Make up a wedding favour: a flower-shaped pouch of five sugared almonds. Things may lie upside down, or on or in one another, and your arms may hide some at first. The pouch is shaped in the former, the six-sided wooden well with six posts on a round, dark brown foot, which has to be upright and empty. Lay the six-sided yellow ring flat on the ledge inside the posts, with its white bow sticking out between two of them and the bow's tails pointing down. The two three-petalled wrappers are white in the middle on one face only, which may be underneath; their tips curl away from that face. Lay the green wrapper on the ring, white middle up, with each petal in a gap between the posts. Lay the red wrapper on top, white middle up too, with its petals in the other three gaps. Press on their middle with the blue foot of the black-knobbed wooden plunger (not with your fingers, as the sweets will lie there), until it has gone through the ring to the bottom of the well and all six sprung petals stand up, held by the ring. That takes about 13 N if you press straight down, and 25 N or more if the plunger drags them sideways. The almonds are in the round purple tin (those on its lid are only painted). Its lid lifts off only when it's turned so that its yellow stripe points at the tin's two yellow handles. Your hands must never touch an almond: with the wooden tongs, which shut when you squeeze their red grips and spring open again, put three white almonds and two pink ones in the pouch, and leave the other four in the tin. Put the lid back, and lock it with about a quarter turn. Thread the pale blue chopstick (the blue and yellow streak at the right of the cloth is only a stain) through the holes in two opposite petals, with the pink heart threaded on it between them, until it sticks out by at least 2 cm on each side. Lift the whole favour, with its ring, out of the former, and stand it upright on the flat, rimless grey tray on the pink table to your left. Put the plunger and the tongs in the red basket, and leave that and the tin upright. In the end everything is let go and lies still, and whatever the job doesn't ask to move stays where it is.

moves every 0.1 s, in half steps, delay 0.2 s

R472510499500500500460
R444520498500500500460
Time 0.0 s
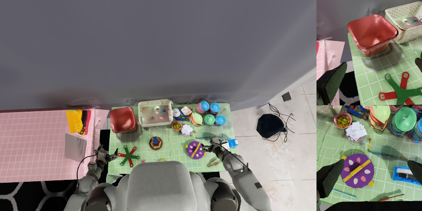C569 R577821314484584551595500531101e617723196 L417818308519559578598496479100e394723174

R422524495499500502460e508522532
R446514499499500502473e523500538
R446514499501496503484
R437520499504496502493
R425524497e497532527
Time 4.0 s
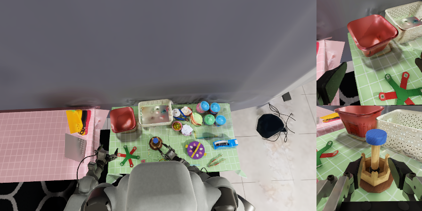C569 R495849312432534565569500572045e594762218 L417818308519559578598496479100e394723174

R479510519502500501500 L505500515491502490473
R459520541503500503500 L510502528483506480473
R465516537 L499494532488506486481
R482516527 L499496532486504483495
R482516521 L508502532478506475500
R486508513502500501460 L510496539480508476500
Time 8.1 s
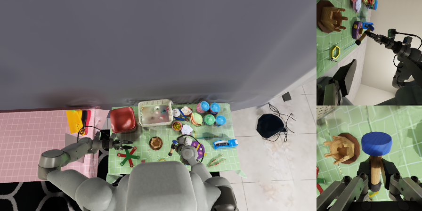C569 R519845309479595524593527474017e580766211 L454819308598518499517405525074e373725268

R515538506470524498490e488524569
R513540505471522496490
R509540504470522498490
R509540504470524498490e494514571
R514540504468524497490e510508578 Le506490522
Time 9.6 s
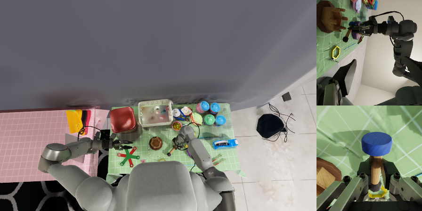C569 R523867308481596479574500433017e577773243 L454819308598518499517405525074e375722275

R499508502e521490522
R499508502e528488527
R506506502499500497528 Le505494513
R501502503498500499528 Le503494512
R499500502500500500523
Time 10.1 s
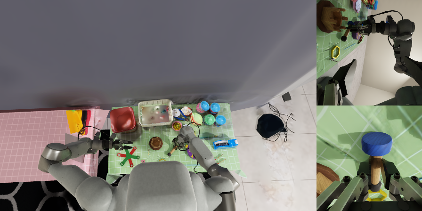C569 R523870308482596479574500433019e583771248 L454818308598517499517405525074e375721275

R497498501500500500507
hold
hold
hold
hold
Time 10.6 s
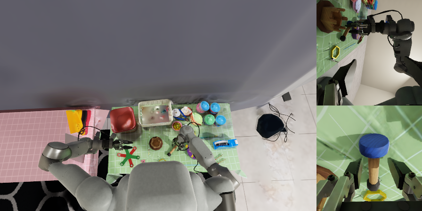C569 R524870308482596479574499433044e583770248 L454819308598518499517405525074e376721276

hold
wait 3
R505456504502496501500
R509414508503494499500
R490434493510482498500
R465472465515470495500e533484503
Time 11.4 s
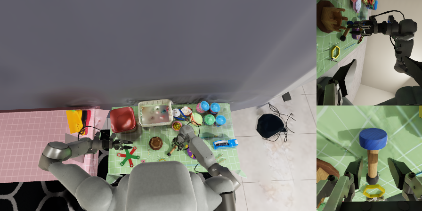C569 R524864308483596478575498434044e584770248 L454819308598518499517405525074e376721276

R451498436513464495500e532484503
R456502440514462493500
R451500442513464495530
R449500437512464497530
R452502440512466497521e503498503
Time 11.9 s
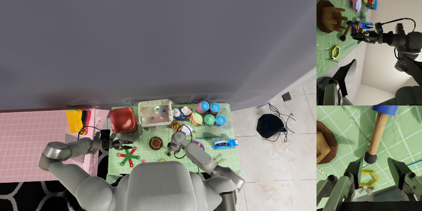C569 R516859299493599487590501456048e589768248 L454819308598518499517405525074e376721276

R459502448510472498506e502498510
R473502462508478497500
R486500481503488497500
R486500483503490499500
R486500483505488498500
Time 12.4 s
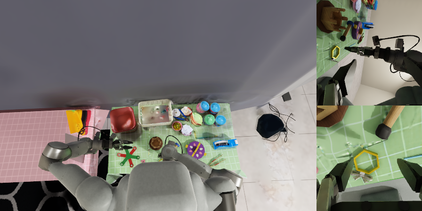C569 R507859287498600495598501479074e589768248 L454819308598518499517405525074e376721276

R483502480504488500500e501498513
R487502479502490501500e505496515
R496502490503492499500
R495500491503494499500
R493500491503496499500
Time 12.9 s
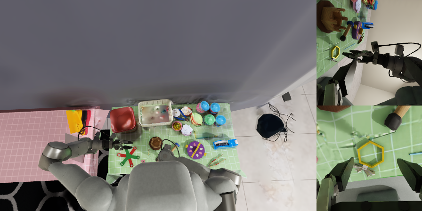C569 R503859284499600499599500487074e588768249 L454819308598518499517405525074e376721276

R493500491503496499500
R494502489501494498500e500498515
R494502489e501498518
hold
R504504500
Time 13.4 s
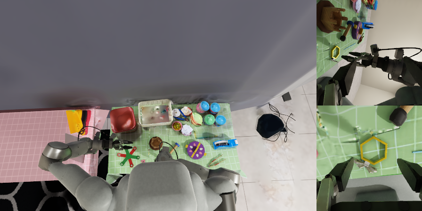C569 R501859281500600500600500491074e587768250 L454819308598518499517405525074e376721277

R504504500
R504502500
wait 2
R503528499500498500500 L530500502
R500554500501496498500 L559502504
R502558496 L569496501
R499542497 L568494503
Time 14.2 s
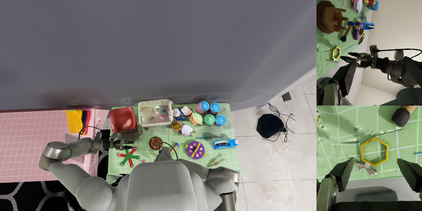C569 R501862282500600501600500492074e587768252 L457819308598519500518405525074e376721277

R500532500 L572498505
R500526500 L568496503
R498514499500498500460 L567496500
R498504499500498500460 L570500499
R496500500501498503460 L568496499
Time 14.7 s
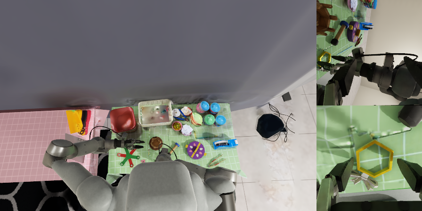C569 R502872281502600501600498493068e585769252 L474819309598518499518405525074e379723280

R497500501501500503460 L538496499
R498500499500500500460 L511498500
R498500499500500500460
hold
hold
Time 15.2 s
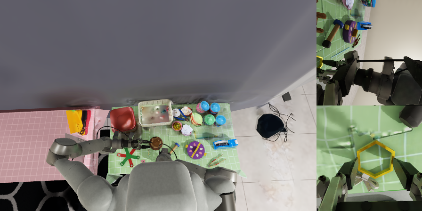C569 R502872281501600501600499494058e585769252 L484819309598517499517405525074e381725282

hold
R498470504504498506490
R496440509509496515490
R495440511509496515490 Le506492516
R492452514513496521490 Le507492518
R490458519520492530490 L500502496
R498462519522492531490
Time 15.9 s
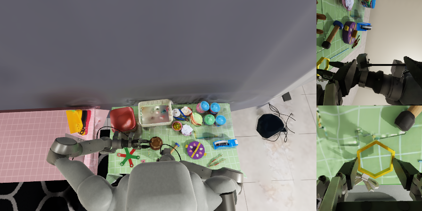C569 R501863283492599507600509497058e593765251 L484819309598517500517405525074e382724283

R496462516520492530490
R494464515520490530490
R496464516520490530490 Le510492517
R498466514520492530490 Le511492520
R497468516520492530490e540460478
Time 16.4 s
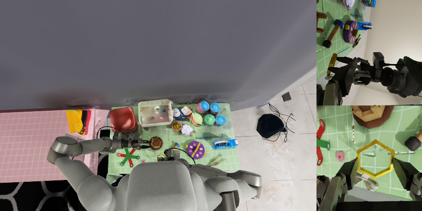C569 R498853289462590524593536509058e609754247 L484819309598517499517405525074e382724284

R500470515520492530490
R504472521520494530490
R506474522521492528490
R506474522521492528490
R506474522521492528490 Le509494515
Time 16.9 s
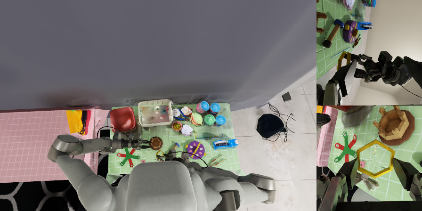C569 R496843294436568535576559525058e618745243 L484819309598518499517405525074e383723286

R505476524521492528490 Le510492517
R505476524521494528490
R504476526521494528490
R502476525520492530490
R503476529522494531490
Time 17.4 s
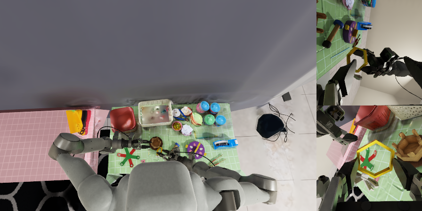C569 R495834299417539540554572544058e619744243 L484819309598518499517405525074e384722288

R505490524513498514490e479524493
R505494519511498511490
R499480517514496519490 Le509494515
R500486520512496518490 Le509494515
R503496519507500509490
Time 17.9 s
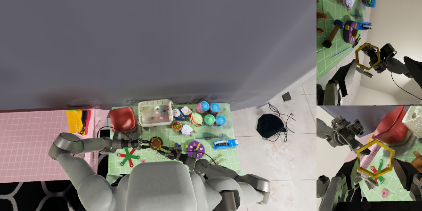C569 R494827303409514538535574557058e614750242 L484819309598517499517405525074e384722288

R504496517506500507490
R500488511507498509490
R500490515509498510490
R501492513508500508490
R501494513506500507490
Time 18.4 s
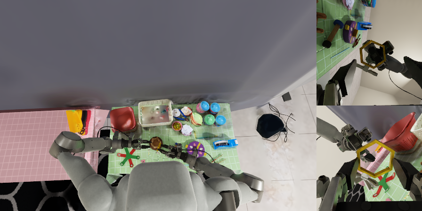C569 R494824305407501536525574563058e609754243 L484819309598518499517405525074e385721290

R500490511505498509490 Le508496512
R499492513506498507490 Le510494513
R502496512
R502498510
R501498507
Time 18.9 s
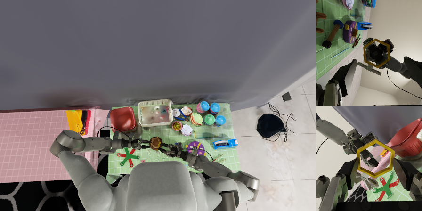C569 R493822306406493534519572567058e605757245 L484819309598518499517405525074e386721291

R499498506
R499498506
R500498504
hold
hold
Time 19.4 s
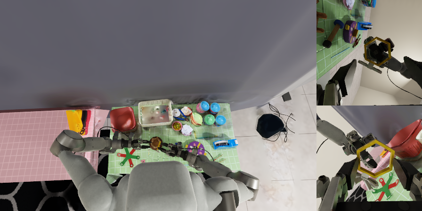C569 R494822307406493534519572567058e605758245 L484819309598518499517405525074e387721291

hold
L515502500
L532504501501498498500
L543506496
L543506496499498497500
L542506498
L542506498499500497500
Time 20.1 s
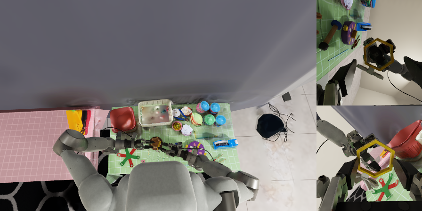C569 R494822307406493534519572567058e605758245 L490820309599517500516404525074e389723292

L527502498499500497460
L508502501500500500460
L498504504500498500460
L498502504500498500460
L498502504500500500460
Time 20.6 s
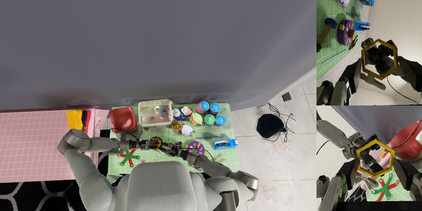C569 R494822307406493534519572567058e605758245 L496821308599515500515404525058e392726293

L498502504500500500460
R498500499500500500517
R499500497500500500517
R499500497499500502515
R499500497499500502505
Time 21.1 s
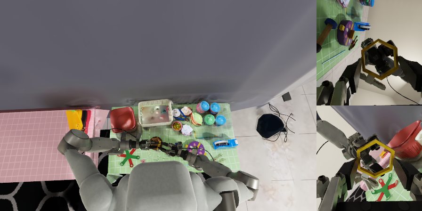C569 R494822307406493535519572567063e605758245 L496821309599515501514404526058e392726293

hold
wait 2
R530504491501500498500 L499504502508500508490
R557504483 L498510504515500515490
R575508477501502494500 L499506502518500519490
R547506485 L499502497511502511490e482484492
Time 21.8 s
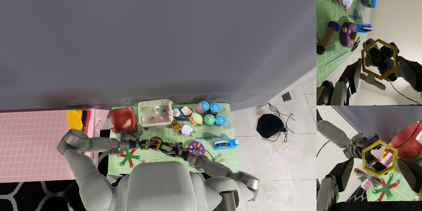C569 R497822306406492534519572567073e607756244 L496823310598519502518404522058e391725293

R545502491499500482500e541460480 L501504498513502514490e481482490
R557498498500502470500e564432482 L499514506525500524490
R570492504500502465500 L502506505528502525490
R553488499500500465500 L501508503526502526490
R548488499500502465500 L499510502526502526490
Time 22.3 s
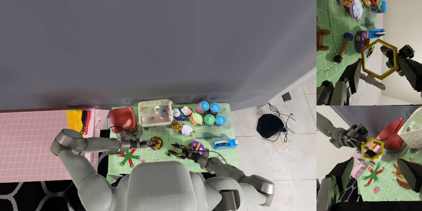C569 R514825304407510536533567566073e618744241 L495827311593537507536407505058e387719292

R547488496500502465500 L500510500528502527490
R547490496500500465500 L500510500528502527490
R548490499500500465500 L501510498526502526490e494490499
R550490500500500465500 L503512499526502526490e499494502
R548490499500500465500 L504508502527500524490
